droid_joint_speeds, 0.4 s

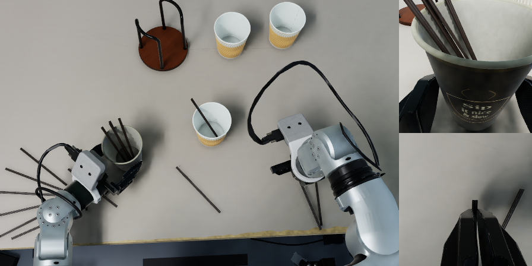R joints -77 -58 68 24 98 80 -15, 298 -200 29, 9 1 -100, 34 -94 2, 3. L joints -11 21 3 2 -10 10 -43, 328 124 41, 74 -63 -26, -65 -76 1, 61. Camera 65 -18 939, 32 0 -95, 1 -100 0

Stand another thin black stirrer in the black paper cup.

[-0.02, -0.01, -0.02, -0.01, 0.04, 0.03, -0.03, 1.00, 0.00, 0.00, 0.00, 0.00, 0.00, 0.00, 0.00, 0.29]
